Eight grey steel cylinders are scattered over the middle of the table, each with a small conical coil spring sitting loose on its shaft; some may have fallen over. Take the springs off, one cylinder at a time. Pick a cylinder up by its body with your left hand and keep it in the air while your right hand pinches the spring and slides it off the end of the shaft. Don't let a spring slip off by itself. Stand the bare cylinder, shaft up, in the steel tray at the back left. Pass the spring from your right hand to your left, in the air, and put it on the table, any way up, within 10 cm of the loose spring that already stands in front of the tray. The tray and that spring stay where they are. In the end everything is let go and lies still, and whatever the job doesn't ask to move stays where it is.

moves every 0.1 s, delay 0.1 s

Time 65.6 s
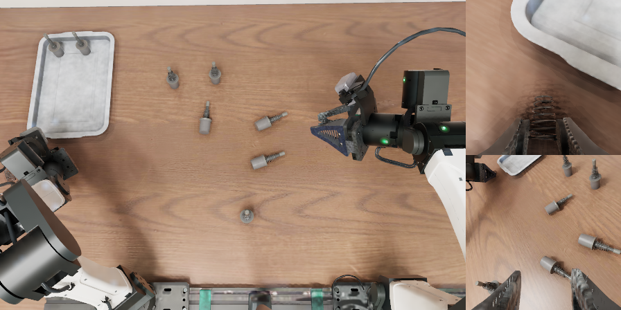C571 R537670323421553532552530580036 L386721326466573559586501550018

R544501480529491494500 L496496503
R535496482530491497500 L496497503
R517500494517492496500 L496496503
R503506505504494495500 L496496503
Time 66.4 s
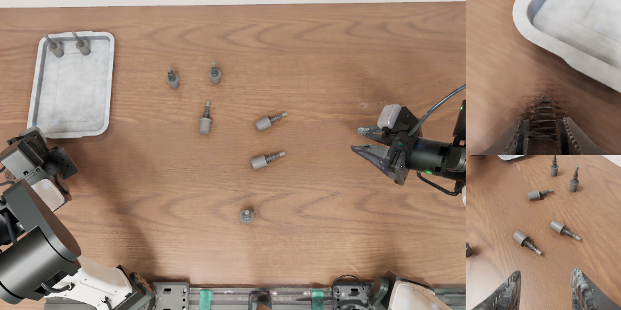C571 R552670316423549541547500588036 L386720326465573559586500551018

R503504506497500499500 L498499501
R503504506497500499500
R503504506497500499500
R503504506
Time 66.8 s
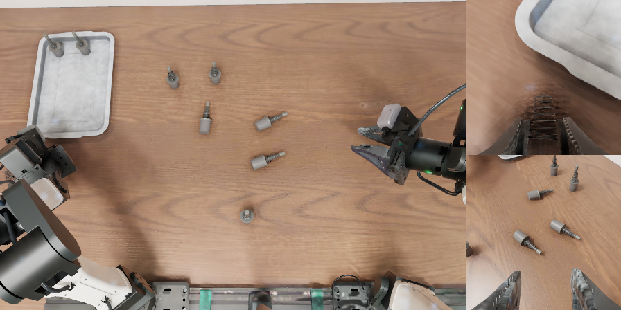C571 R552670316423549541548500588036 L385720327465573559586500552018

R503504506
R503504506
R503504506
R502504504
R501502503
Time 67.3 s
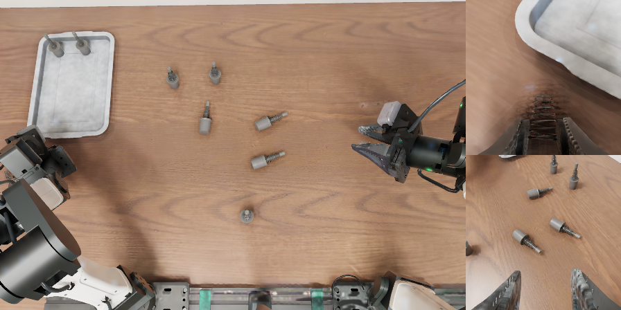C571 R553671317424550540548502588036 L385720327465573559586500552018

hold
hold
hold
hold
hold
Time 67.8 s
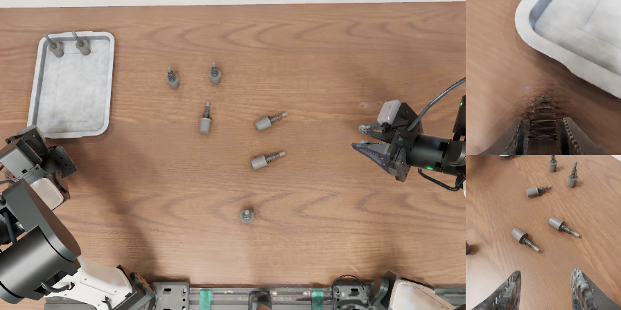C571 R553671318424551540548502588036 L385720327465573559586500552018

hold
hold
hold
L500500500500500500515
L500501500500500500515
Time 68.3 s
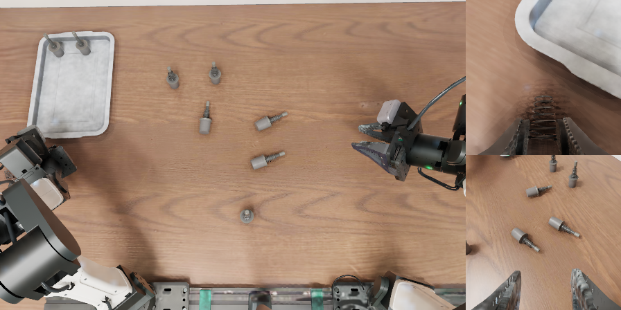C571 R553671318424551540548502588036 L385720327465573559586500552019

L500501500500500500511
hold
L505478500504502500500
L510455501508504500500
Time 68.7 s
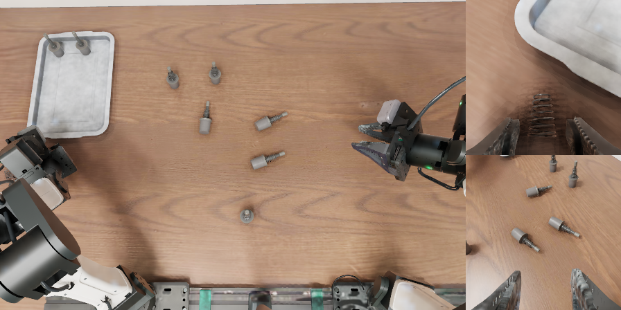C571 R553671318424551540548502588036 L386721327466574558586499552032

L523441502506505503500
L534437505503506506500
L556457511496510504506
L567472517492513502506
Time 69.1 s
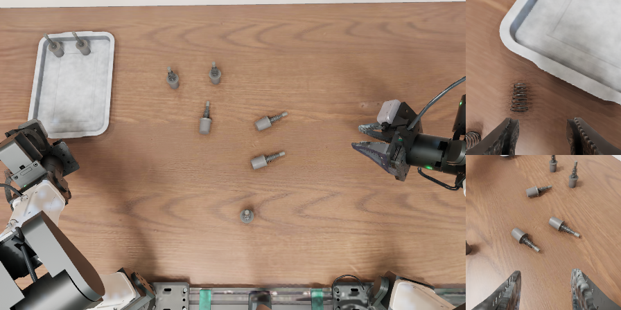C571 R553671318424551540548502588036 L395707326470575559589500546033

L573486519489514500507
L573492518488513499500
L573490519488512500506
L573489520489512499500
